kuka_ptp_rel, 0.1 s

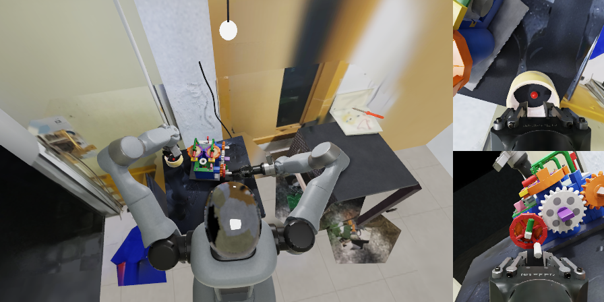R joints -152 -55 57 84 116 26 -56, 438 -34 55, 3 97 -22, 86 -14 -49, 28. L joints 122 66 -47 -87 -12 -14 38, 581 293 66, 23 13 -96, -50 86 0, 29. Camera -173 16 1247, 54 -3 -84, -8 -100 -2

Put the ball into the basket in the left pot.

R: PTP_REL {A1 0.32, A2 0.64, A3 -0.29, A4 -0.10, A5 -0.17, A6 -0.15, A7 -0.64}
R: GRIP(27.6)
L: GRIP(29.3)
